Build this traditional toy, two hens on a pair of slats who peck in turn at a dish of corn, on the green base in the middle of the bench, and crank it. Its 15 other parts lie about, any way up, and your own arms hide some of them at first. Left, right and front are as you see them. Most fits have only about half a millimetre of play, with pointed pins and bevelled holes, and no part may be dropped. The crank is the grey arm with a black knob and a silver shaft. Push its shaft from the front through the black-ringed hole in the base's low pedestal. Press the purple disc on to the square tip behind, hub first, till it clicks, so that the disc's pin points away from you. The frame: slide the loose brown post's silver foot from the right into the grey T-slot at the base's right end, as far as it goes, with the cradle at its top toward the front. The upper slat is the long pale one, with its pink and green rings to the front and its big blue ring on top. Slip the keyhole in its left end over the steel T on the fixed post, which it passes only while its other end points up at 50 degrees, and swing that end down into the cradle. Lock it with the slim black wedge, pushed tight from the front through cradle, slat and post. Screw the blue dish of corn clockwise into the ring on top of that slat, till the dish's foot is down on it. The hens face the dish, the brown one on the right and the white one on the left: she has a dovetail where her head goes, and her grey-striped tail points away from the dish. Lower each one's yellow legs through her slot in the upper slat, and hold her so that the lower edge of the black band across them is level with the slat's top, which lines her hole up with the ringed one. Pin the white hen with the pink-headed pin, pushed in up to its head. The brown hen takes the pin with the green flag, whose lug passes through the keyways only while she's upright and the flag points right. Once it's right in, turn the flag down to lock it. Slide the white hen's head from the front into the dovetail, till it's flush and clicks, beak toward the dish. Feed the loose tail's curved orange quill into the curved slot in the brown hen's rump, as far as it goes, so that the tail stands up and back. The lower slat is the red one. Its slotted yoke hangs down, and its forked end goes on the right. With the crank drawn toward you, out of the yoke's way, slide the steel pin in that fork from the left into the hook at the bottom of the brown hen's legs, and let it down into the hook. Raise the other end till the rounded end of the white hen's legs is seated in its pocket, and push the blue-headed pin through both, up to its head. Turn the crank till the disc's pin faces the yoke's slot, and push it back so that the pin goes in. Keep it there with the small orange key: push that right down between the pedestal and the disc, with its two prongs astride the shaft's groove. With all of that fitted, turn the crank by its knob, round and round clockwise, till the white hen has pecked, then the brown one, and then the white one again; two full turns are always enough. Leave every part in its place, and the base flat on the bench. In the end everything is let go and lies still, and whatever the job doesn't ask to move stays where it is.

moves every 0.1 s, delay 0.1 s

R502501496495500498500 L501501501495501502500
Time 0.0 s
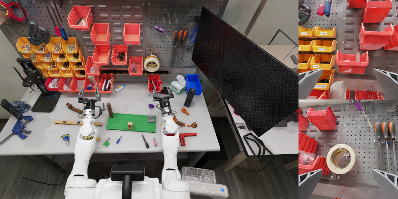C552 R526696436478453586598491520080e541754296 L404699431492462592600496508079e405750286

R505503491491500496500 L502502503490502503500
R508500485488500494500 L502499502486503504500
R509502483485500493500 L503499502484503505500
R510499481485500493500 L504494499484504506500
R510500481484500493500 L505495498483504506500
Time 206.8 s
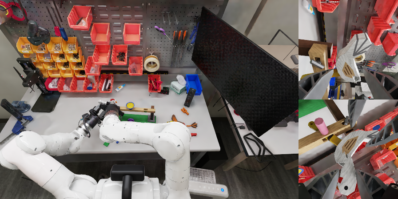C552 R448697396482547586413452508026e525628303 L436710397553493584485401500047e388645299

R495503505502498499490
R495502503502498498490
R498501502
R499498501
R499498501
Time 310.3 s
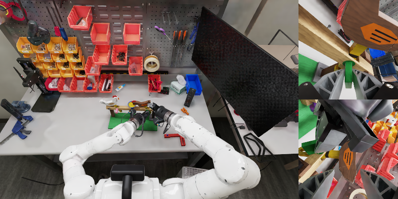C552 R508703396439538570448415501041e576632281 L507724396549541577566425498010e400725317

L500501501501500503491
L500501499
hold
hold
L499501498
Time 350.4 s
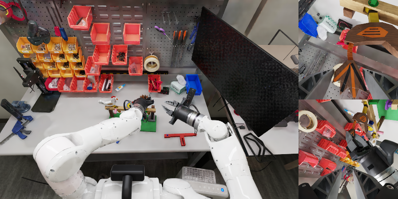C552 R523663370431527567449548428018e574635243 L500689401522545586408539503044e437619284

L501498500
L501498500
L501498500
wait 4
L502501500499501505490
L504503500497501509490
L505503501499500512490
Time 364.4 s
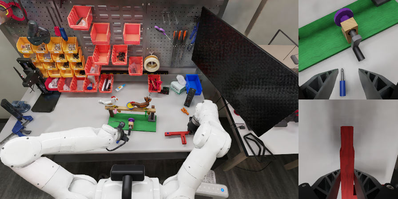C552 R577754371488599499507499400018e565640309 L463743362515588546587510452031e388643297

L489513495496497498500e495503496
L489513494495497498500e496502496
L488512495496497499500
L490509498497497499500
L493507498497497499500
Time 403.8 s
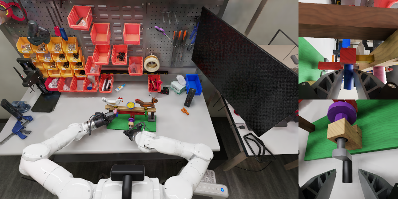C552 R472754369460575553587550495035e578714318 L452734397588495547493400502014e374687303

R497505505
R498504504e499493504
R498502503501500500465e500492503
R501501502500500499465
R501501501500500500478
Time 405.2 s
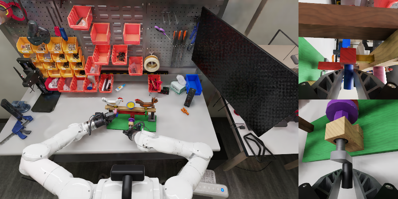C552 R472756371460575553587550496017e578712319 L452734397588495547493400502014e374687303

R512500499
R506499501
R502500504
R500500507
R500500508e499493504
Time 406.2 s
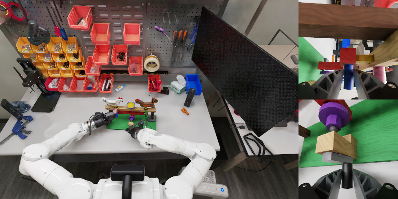C552 R475756374460575553587550496017e581710318 L452734397588495547493400502014e374687303

hold
hold
R500500500
hold
R500500500500500500514 L500500500500500500514
R500500500500500500514 L500500500500500500511
R500500500500500500511 L500500500500500500508
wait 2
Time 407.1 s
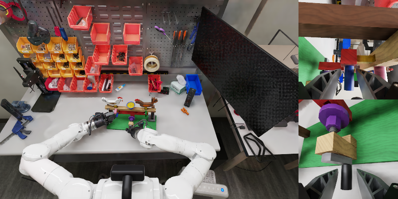C552 R475756375460575553587550495029e581709317 L452734397588495547494400502024e373687303

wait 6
R506489493 L493500497
R511479486 L486500493
R519472490 L480501491
R523471495 L480501491
R516481500 L487501495
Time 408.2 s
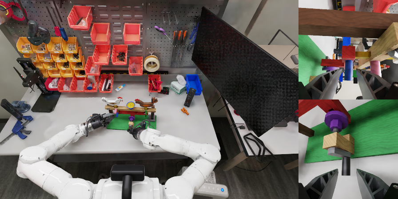C552 R480748370459575552587550495029e585706314 L447734394588495546493400502024e372687300

R519486503503499499500 L495500499
R528488503503497498500
R528488505503498498500
R528493506505497498500
R532498506507494497500
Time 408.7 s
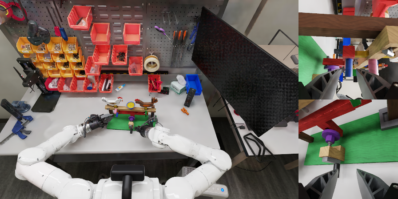C552 R492741371459574554588548501029e594701305 L445735393588495547493400502024e371687299

R540500509508495495500
R528500506506497497500
R527500508505497497500
R531501511506495496500
R539501515507496496500
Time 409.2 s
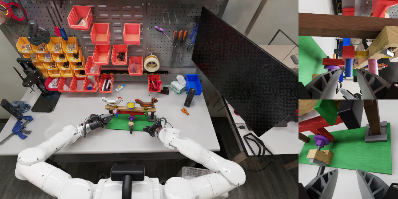C552 R506741374457570558589543515029e602697289 L445735393588495547493400502024e371687299

R529502510505498497500
R529502510504498497500
R531502512505495497500
R540503516506496496500
R528504511504498497500
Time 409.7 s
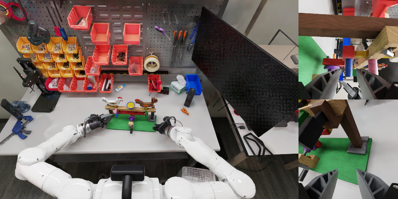C552 R520741380455565561589537526029e605692277 L445735393588495547493400502024e371687299

R528504510504498497500
R531503512505496496500
R540504516506497495500
R528504510504498497500
R528505510503498497500
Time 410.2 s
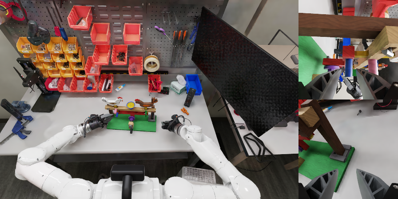C552 R534741386454562564589529535029e606689271 L445735393588495547493400502024e371687299

R531505514505496497500
R539506518505496496500
R528506512503498497500
R526505513504498497500
R528507515505496497500
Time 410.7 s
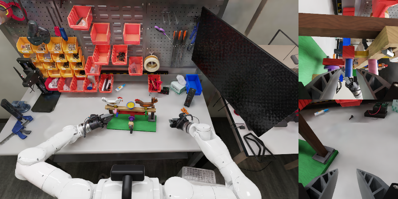C552 R548742392452558566587523543029e606689270 L445735393588495547493400502024e371687299

R536508518505497496500
R525507512503498497500
R524507514503498497500
R528508517504496497500
R535510520505497497500
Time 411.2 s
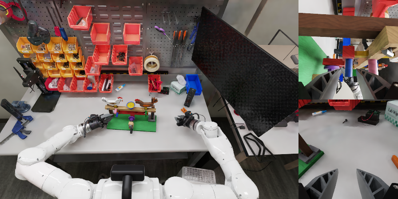C552 R560744400450555567585515550029e606691273 L445735393588495547493400502024e371687299

R525508514503498498500
R523510514502498497500
R526509518504497497500
R531509521505497497500
R525508515503498497500
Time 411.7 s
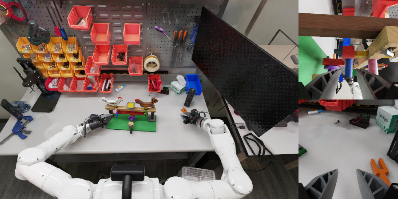C552 R573748408448552568582508556029e604695281 L445735393588495547493400502024e371687299

R520507512502499498500
R518506511502498498500
R517506511502498498500
R515505509e495510511
R512504507501500498500e496509509
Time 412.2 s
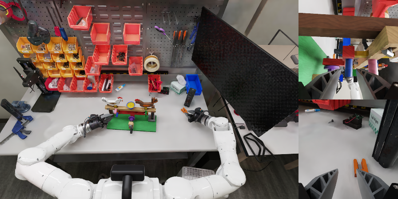C552 R581750414447550568580503560029e602699288 L445735393588495547493400502024e371687299

R510504505501500498500
R508504504
R508504504501499499500
R508503505
R509503504
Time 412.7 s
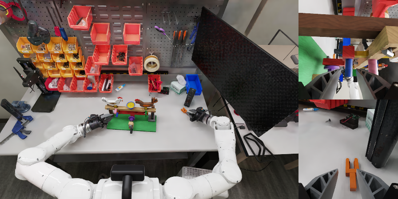C552 R585752417446549569579501561029e600702292 L445735393588495547493400502024e371687299

R506503503500500499500
R503502501 Le501496502
R501502499 Le501496502
R502502499
R503502499
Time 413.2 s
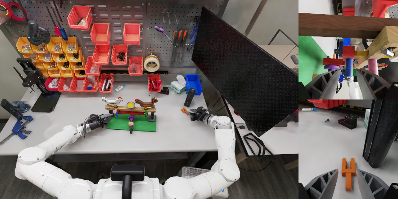C552 R586752418446549569579501561029e599702294 L445735393588495547494400502024e371687299

R503502499
hold
hold
hold
hold
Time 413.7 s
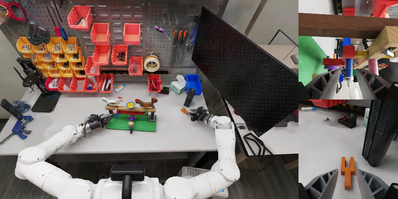C552 R587752418447549569579500561029e599702294 L445735393588495547493400502024e372687299

R499508501
R499513503
R498516503
R498512502
R499510501
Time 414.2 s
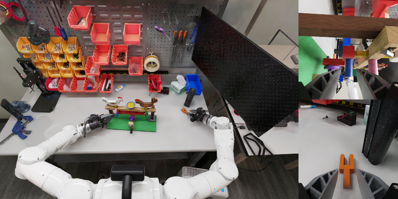C552 R586756419447549569579500561029e598704296 L445735393588495547493400502024e372687299

R498509501
R498510501
R498510501
R498509501
R499507501
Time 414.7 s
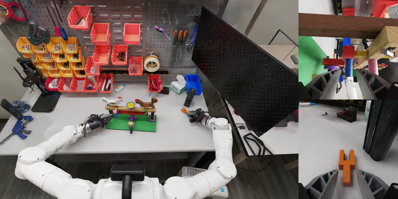C552 R586760419447549569579500561029e598705297 L445735393588495547493400502024e372687299

R499504501500500500471
R499502500500500500471
R499502500500500500484
R499502500500500500489
R499502500500500500489
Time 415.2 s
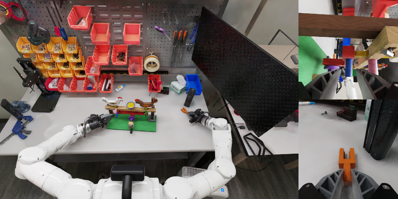C552 R586761419447549569579500561012e597705297 L445735393588495547493400502024e372687299

R499502500500500500489
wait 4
R500487499
R500473498
R499471486501499499490
R498478473502498498490
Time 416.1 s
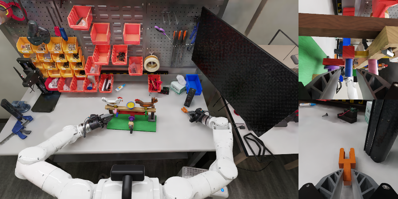C552 R586757418447550568579500561012e599703295 L445735393588495547493400502024e372687299

R497489477
R488488481502495496490
R479484479504491492490
R482485480504491491490
R481486480504491491490
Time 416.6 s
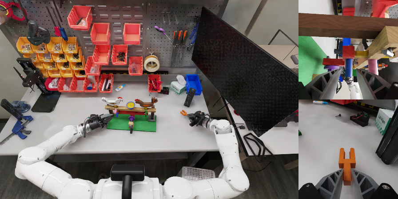C552 R581751406446553565573492567012e604697282 L445735393588495547493400502024e372687299

R478484477504490490490
R481484480504491491490
R481484481504491491490
R479483478504489490490
R481484482504491491490
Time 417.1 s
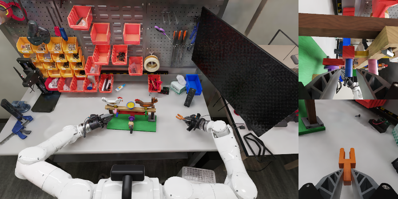C552 R571746395445559559559477578012e606692274 L445735393588495547493400502024e372687299

R480484483504491491490
R477484479505489489490
R482485484504491492490
R481486485504490491490
R477485483505488488490
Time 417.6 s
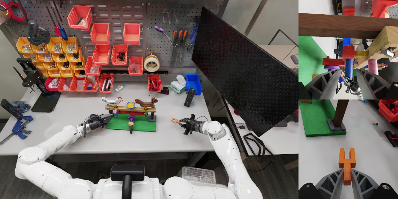C552 R561741386445565553540465585012e606688268 L445735393588495547493400502024e372687299

R481486488504492492490
R481487489504492491490
R478486487504489488490
R470483486505485487490
R469484489506485486490
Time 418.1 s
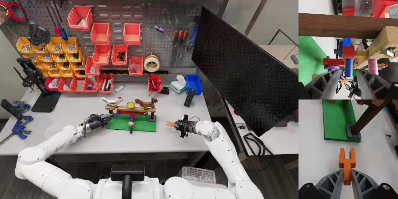C552 R550736378449572547516455588012e606687268 L445735393588495547493400502024e372687299

R469485491506486486490
R468485493506486487490
R468486495506486487490
R469487495506486487490
R469487495506486487490
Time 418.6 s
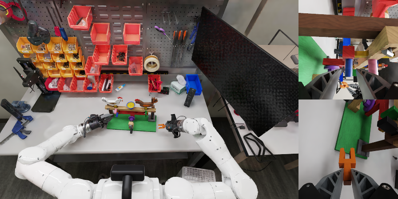C552 R535731373457581541483448584012e605691278 L445735393588495547493400502024e372687299

R469487495506486486490e489511540
R469486496506485486490e486507542
R469486496505485487490
R470488498505486487490
R469489499506486487490
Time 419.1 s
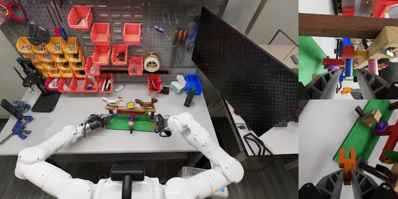C552 R520727371468587538450451571012e599693298 L445735393588495547493400502024e372687299

R470490501506486487490e480474533
R471491503505486486490e479464529
R472492507505486486490
R471493508505486486490
R471494512505487486490e468465525
